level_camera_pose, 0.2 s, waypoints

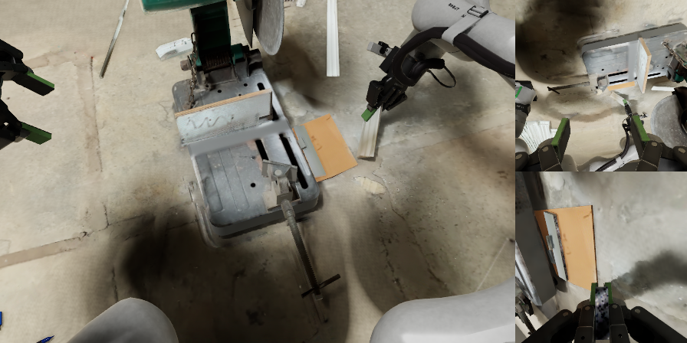R 260 776 629, -51 79 -34, 76 60 25, 12. L -293 399 337, 47 86 16, -18 -9 98, 75. Camera 846, -2 86 52, 100 3 0
R565694407449579466576560525012 L427600334547586516482491598075

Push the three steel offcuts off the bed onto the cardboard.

R565699410452581466578557525000 L427600334548586516482491598075
